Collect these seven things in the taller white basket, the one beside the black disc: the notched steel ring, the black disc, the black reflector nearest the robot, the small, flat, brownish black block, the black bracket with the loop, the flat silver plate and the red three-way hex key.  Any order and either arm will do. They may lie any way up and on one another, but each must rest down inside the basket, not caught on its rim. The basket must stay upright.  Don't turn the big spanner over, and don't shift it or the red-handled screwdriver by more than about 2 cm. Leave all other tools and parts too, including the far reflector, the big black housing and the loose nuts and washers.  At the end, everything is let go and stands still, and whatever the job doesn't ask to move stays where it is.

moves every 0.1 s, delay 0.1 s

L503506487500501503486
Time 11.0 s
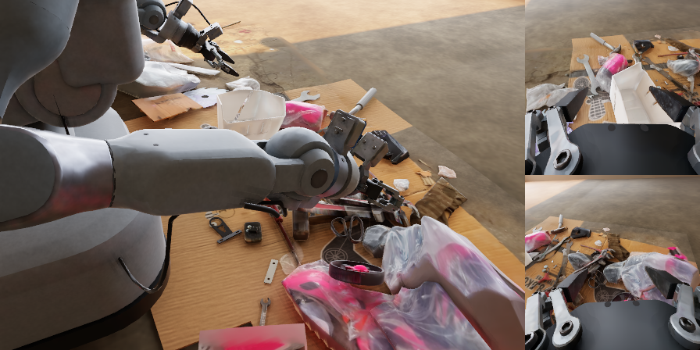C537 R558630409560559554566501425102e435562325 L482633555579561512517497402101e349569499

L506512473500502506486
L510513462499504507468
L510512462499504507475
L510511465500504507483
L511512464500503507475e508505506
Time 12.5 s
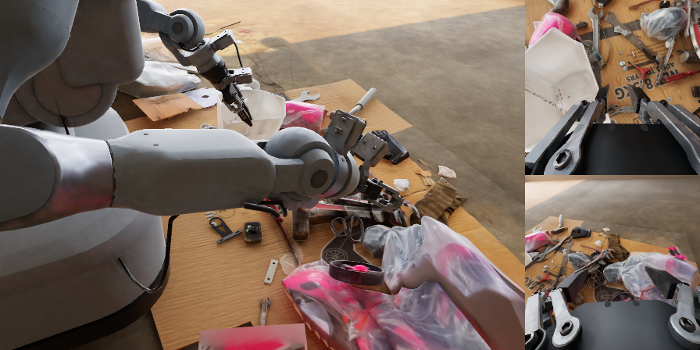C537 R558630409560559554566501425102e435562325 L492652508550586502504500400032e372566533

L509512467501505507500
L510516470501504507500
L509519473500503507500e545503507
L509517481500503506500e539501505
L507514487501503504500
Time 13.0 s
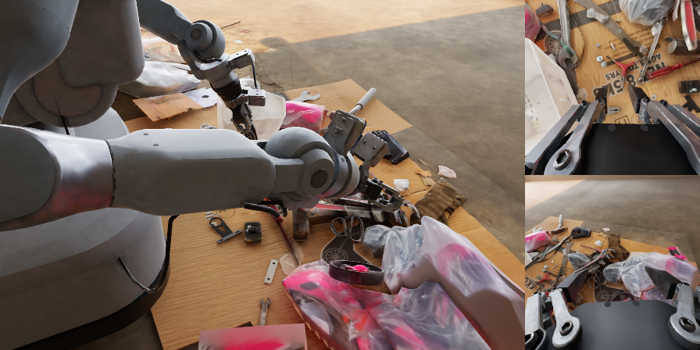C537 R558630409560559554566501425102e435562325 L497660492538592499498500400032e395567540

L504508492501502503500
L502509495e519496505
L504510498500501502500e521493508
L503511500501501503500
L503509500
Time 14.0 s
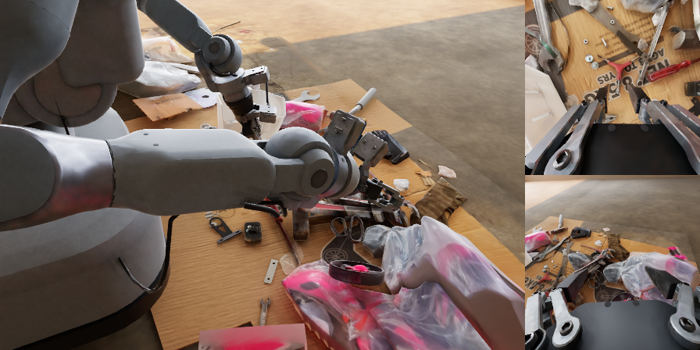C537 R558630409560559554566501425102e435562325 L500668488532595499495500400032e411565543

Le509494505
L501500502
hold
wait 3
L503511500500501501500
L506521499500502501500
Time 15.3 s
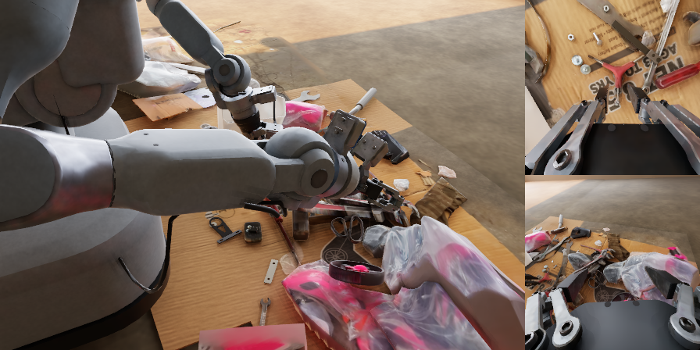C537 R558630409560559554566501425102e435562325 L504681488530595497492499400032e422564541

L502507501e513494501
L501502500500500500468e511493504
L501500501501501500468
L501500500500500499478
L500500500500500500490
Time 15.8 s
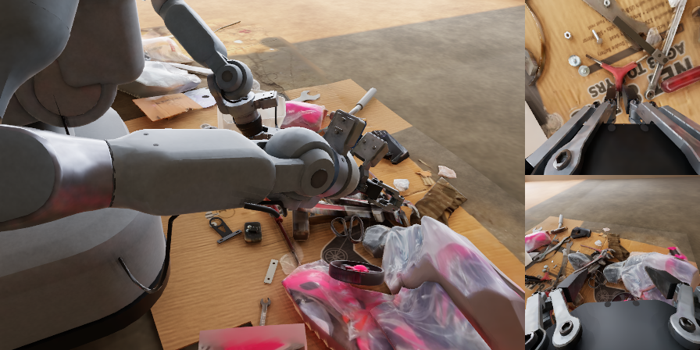C537 R558630409560559554566501425102e435562325 L505683488531595497492500400010e425563541

L499500500500500500490
L499500500500500500490
L498488500
L495476500
L496468499
L499465498e501482516
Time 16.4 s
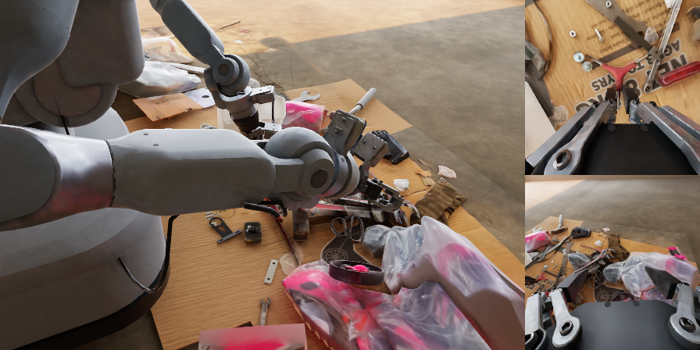C537 R558630409560559554566501425102e435562325 L502677489530595498492500400010e424561544

L501478497e505486511
L503491498
hold
hold
hold
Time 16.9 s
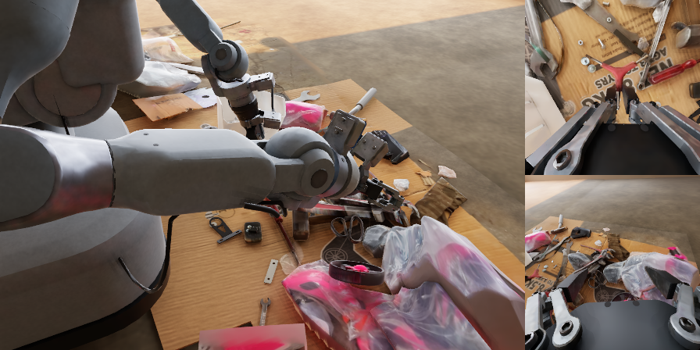C537 R558630409560559554566501425102e435562325 L502671488530595497492500400010e424557547

hold
L497489501499495501490
L493478503499490503490
L492467510498486503490
L492463515497484504490e491483515
L492465526497482504490e491479518
L496467532498483503490
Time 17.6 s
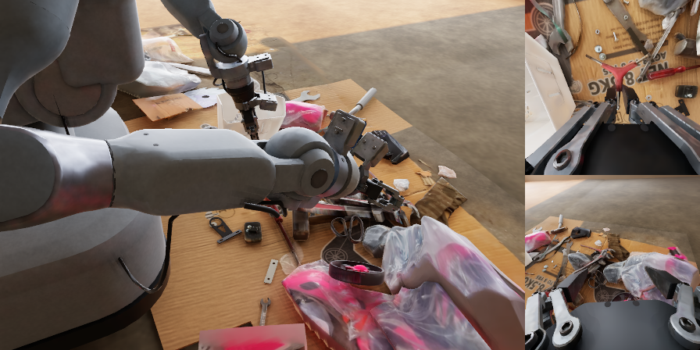C537 R558630409560559554566501425102e435562325 L496659493523597500514497401010e420554551

L493472536498482504490
L494474537498482504490
L495478537499483503490
L495481536499484503490
L496487526499489503490
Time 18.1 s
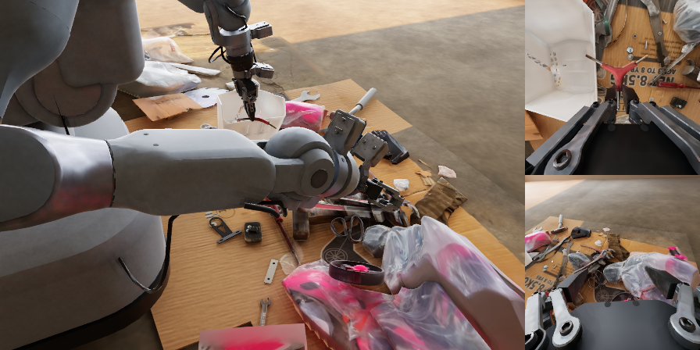C537 R558630409560559554566501425102e435562325 L492647509515599502544496410010e412545558

L497490529499489502490
L494493532498486503490
L495495532499488503490
L496502530499488503490
L494510532499485503490
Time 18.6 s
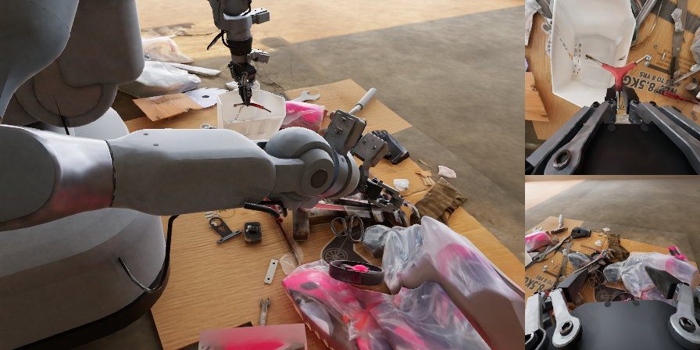C537 R558630409560559554566501425102e435562325 L488644522508600501562496422010e408541561

L494511529500488503490
L495520519499488503490
L498529512498486504490
L497527510499488504490
L499524507500493502490
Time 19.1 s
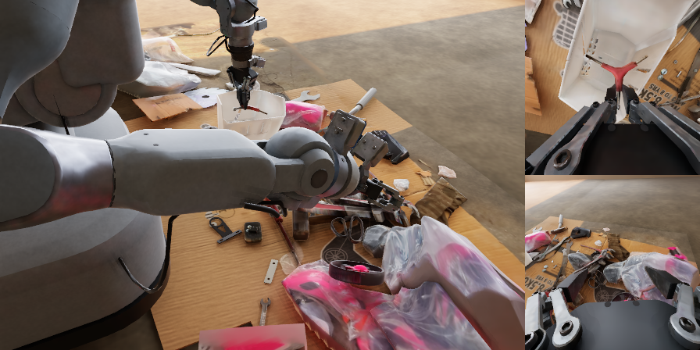C537 R558630409560559554566501425102e435562325 L486654531501600500579499439010e408543560

L500523504500496501490
L499523502499497501490
L498517502
L498514503
L499512501
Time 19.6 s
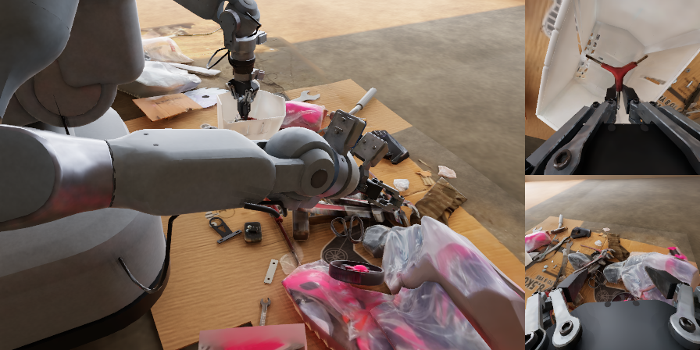C537 R558630409560559554566501425102e435562325 L487662532501600499582499443010e410547557

L499512500e500509494
L499510501e499509495
L499508501
L500507502
L501508501
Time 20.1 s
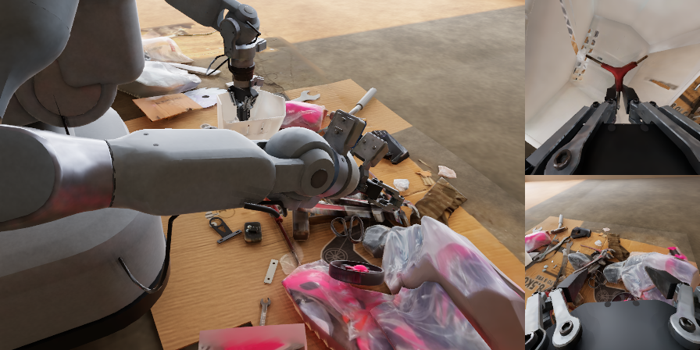C537 R558630409560559554566501425102e435562325 L486667532500600499582499443010e410550556

L500507501
L499504501
L499502501
hold
hold
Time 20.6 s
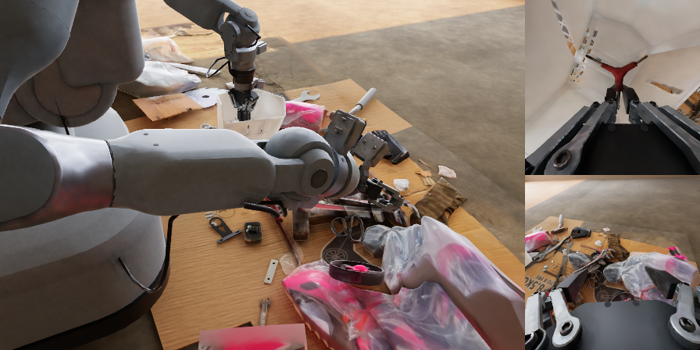C537 R558630409560559554566501425102e435562325 L486669532500600499582499443010e410551555

L499501501500499500514
L499501500500499500513
L500500500500500500511
hold
hold
hold
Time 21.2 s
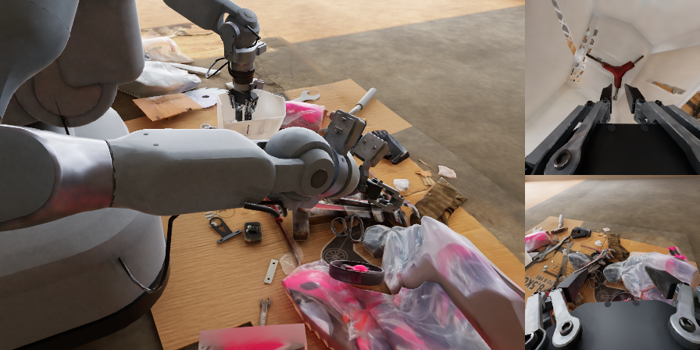C537 R558630409560559554566501425102e435562325 L486669532500600499582499443022e410550556

hold
L500484501
L500468501
L506450501502498498500
L509441499503497497500
L524444497504495495500
L538451499505494493500
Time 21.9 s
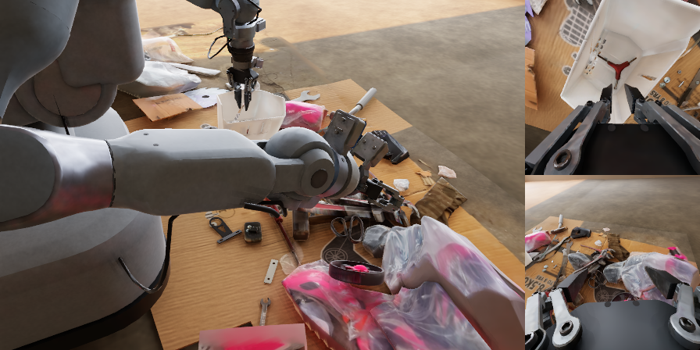C537 R558630409560559554566501425102e435562325 L488648534502600504585501448022e409545559

L543470499504494494513
L541485501504495496513
L538495503504495497510
L526497503502497497500
L526499504502496497508
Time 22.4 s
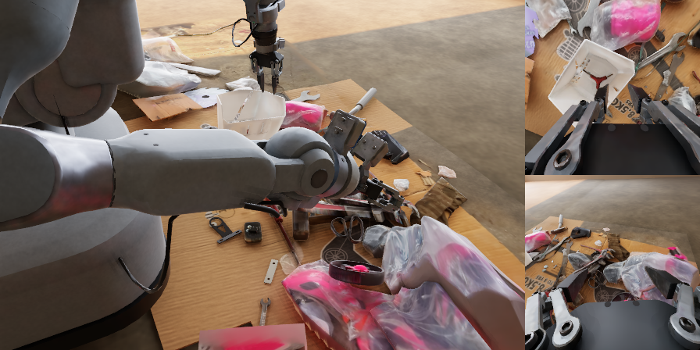C537 R558630409560559554566501425102e435562325 L507640533509599511589497455035e419546556

L531501505504495497508
L539501502504495497506e532502490
L526502503502496498500e524497494
L525506505503496498508
L528511505504496498507
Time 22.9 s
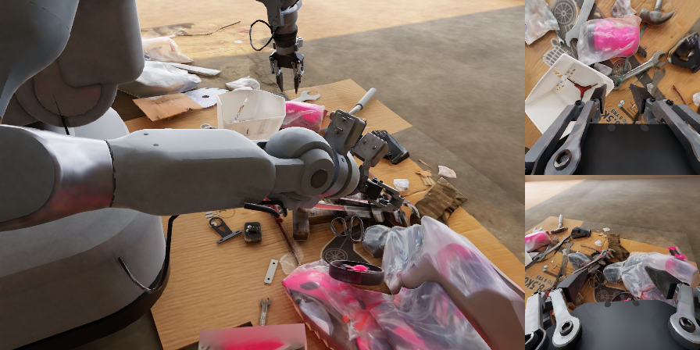C537 R558630409560559554566501425102e435562325 L522641536513598517592495462044e430547552

L535513501504496497506
L523509504503496498500
L520513505503496498500
L524520505503495498500
L527524502503495498500
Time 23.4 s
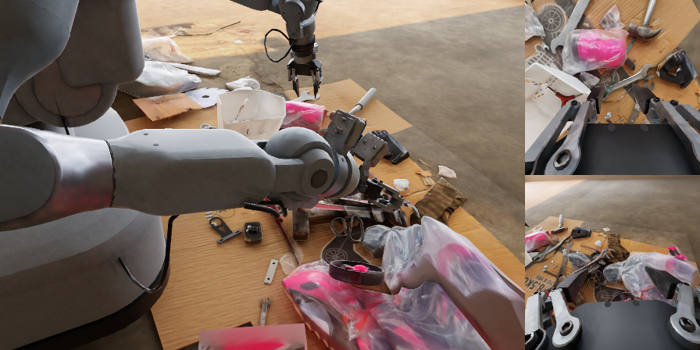C537 R558630409560559554566501425102e435562325 L536647536516596523594492468049e441551545

L518517504503496498500
L513521507503496498500
L514527507503495498500
L512529504503495499500
L509524505503496499500
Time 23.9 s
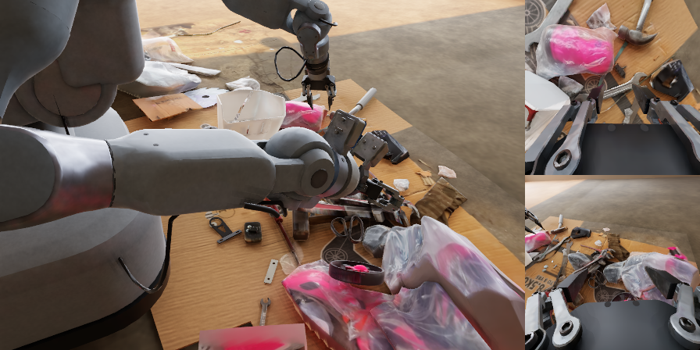C537 R558630409560559554566501425102e435562325 L546658537519594529596488474049e449554535

L504515506502498500500
L501513505502498500500
L502513505
L501513503501498499500
L499511504
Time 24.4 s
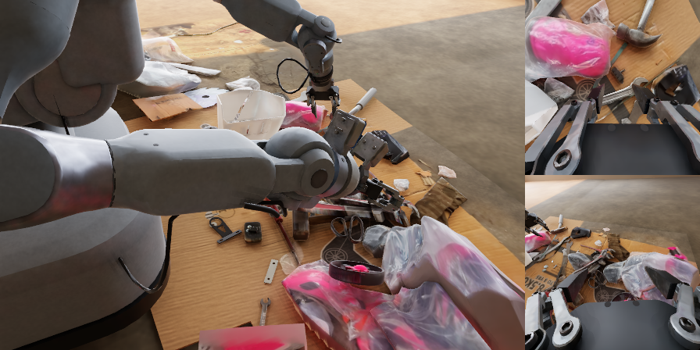C537 R558630409560559554566501425102e435562325 L549665539520593532597487477049e454557529

L499510503501499500500
L501508502501499500500
L501508502
L500508503501499500500
L499507502
